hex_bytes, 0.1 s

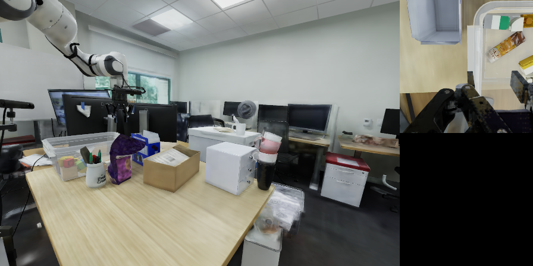R -435 115 887, 1 100 0, -64 0 -77, 50. Camera 351, 1 18 98, 100 -4 0

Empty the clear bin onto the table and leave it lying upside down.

7A07EC8B880080080072E
